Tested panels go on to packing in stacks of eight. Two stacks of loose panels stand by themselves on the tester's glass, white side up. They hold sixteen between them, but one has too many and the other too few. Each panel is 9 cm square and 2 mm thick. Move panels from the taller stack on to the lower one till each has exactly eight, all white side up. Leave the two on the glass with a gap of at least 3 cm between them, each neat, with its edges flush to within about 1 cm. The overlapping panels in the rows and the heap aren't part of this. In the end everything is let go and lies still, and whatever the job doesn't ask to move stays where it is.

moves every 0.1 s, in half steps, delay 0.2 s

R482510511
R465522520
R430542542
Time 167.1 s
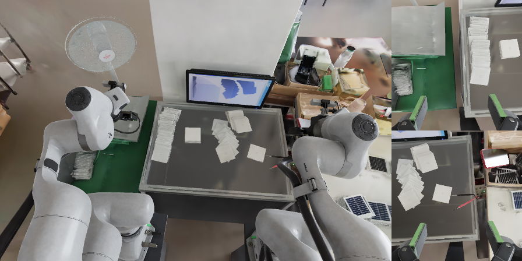C557 R612691371504587550599501489090e580649223 L430694392504588547600500491091e433648241

R404558559
R382572572
R373580578
R370584581
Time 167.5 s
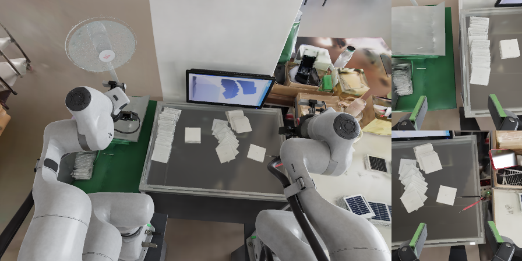C557 R603696376505586550599500489090e581647226 L430694392504588547600500491091e433648241

R370586583
R368586585
R368588585
R367588587493500505500
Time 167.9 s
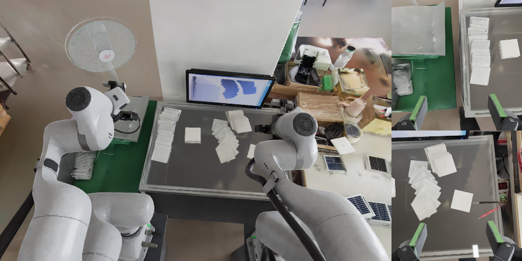C557 R584708387506586551599499490090e582637237 L430694392504588547600500491091e433648241

R365586590489500508500
R368588593479498510500
R373590598471498511500
R373592602465496512500
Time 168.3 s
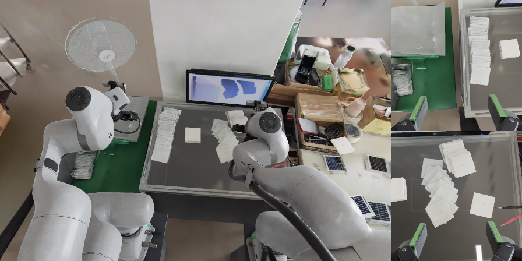C557 R564722396505587548600500491090e579627257 L430694392504588547600500491091e433648241

R374594604464496512500
R373600600459496511500
R373602598459496511500
R374604596459496511500
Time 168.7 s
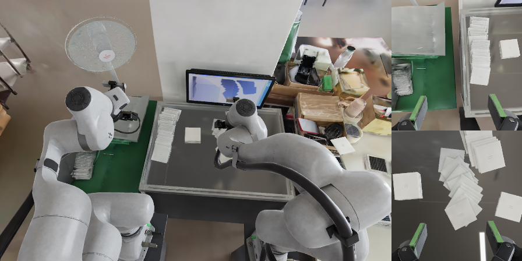C557 R545735406500594535600503494090e578623285 L430694392504588547600500491091e433648241

R376606596459496511500
R378612593459496511500
R375616590459496511500
R388618582461496509500
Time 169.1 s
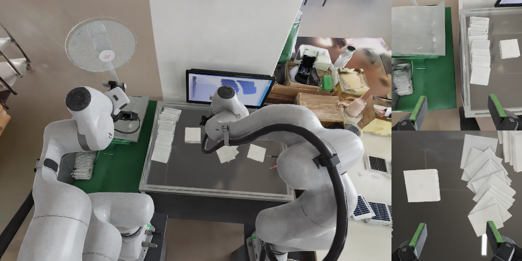C557 R528749417494599516600506496090e580629316 L430694392504588547600500491091e433648241

R401618575464496506500
R425606563476498502500
R446594554486498500500
R468568540494500499500
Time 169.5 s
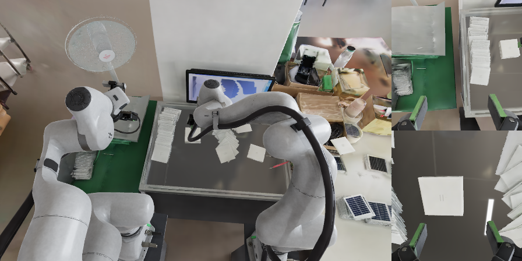C557 R512766425489599497599511497090e579644340 L430694392504588547600500491091e433648241

R484544527
R495518521
R501502516
R502494514
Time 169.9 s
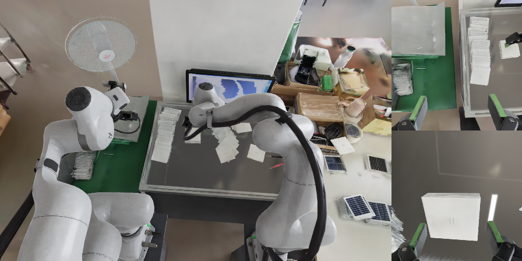C557 R506778429487599492599513497090e576656350 L430694392504588547600500491091e433648241

R504492510
R503494508
R505494507
R505496507499500494500
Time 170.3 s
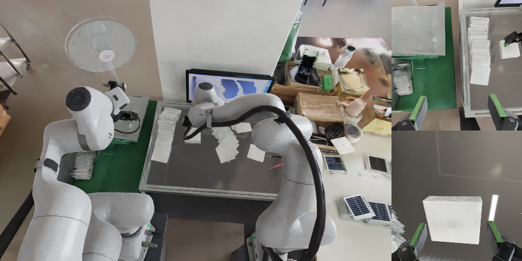C557 R506779430486599493599514497090e576657351 L430694392504588547600500491091e433648241

R505496507499500494500
R505496507
R505496505
R505496505
R505498505
R505498505
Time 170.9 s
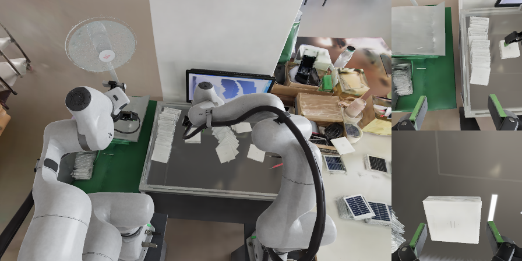C557 R506778431487599492599513497090e576657351 L430694392504588547600500491091e433648241

R505498503
R503498504
R503498504
R503498504
R505498503
R505498503
R503498504
R503500504
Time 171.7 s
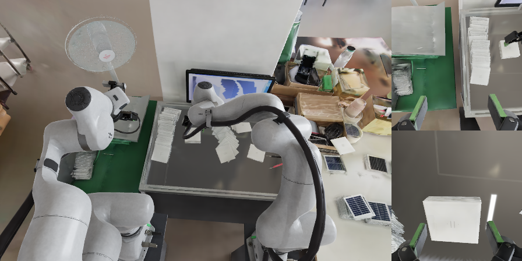C557 R506778431487599492599512497090e576657351 L430694392504588547600500491091e433648241

hold
hold
hold
hold
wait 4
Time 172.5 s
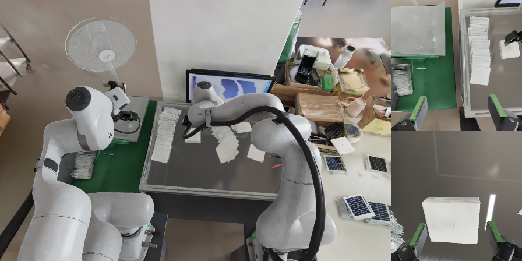C557 R506778431489599492599511497090e575657351 L430694392504588547600500491091e433648241

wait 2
R504512497
R508524497502498500500
R504532497
R497536496
R486528498
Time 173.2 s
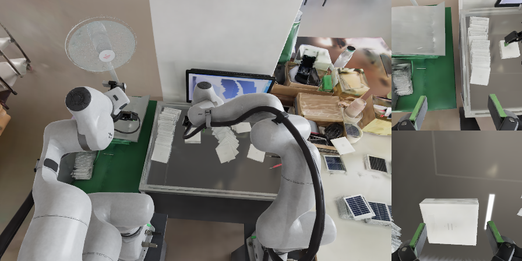C557 R507780431490599492599510497090e575658351 L430694392504588547600500491091e433648241

R476520502
R478510504
R483502507
R491500508
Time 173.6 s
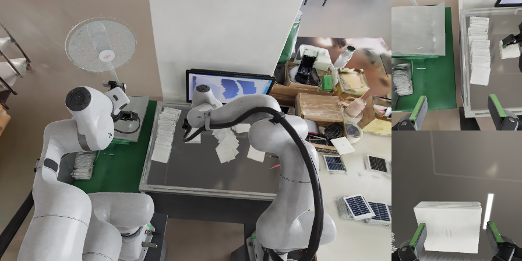C557 R506784430490599491600510498090e574660352 L430694392504588547600500491091e433648241

R495500509
R497502509
R497502507
R495502505
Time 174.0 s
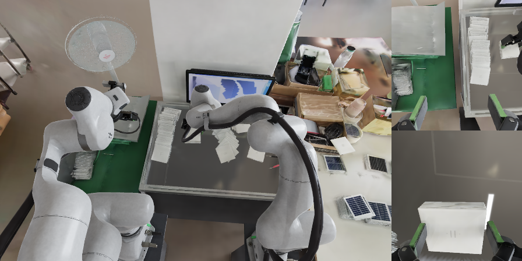C557 R505784430490599491600510498090e573660353 L430694392504588547600500491091e433648241

R495502505
R495502505
R495500505
R497500505
R498500502
R498500500
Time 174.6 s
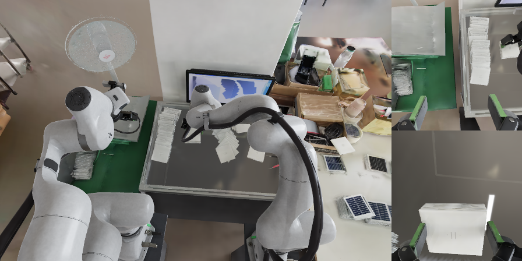C557 R505784431490599492599510498090e573660353 L430694392504588547600500491091e433648241

hold
R496500499
R495502497500498500500
R493502493
R493500493
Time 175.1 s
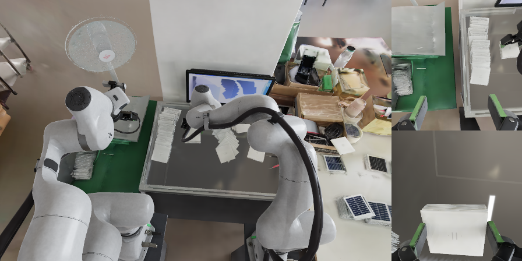C557 R504784431489599493599511498090e573660353 L430694392504588547600500491091e433648241

R495500495
R497500494502500498500
R497502496501500494500
R497502496503502491500
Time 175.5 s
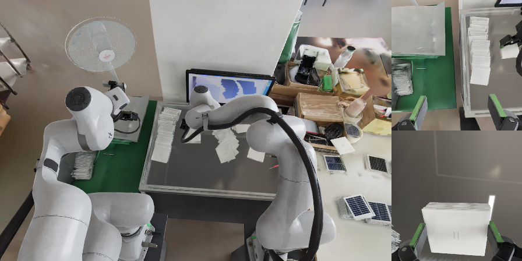C557 R503784430489599493599511499090e572661353 L430694392504588547600500491091e433648241

R497502496505502491500
R499502496504500489500
R501500496504500489500
R501500496506500489500
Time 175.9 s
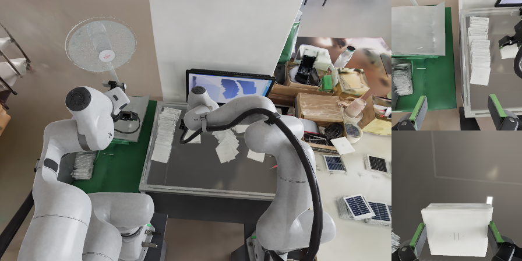C557 R502785430493600495600507498090e571661352 L430694392504588547600500491091e433648241

R503498495506500489500
R503498493504500489500
R503496493503500493500
R503494493
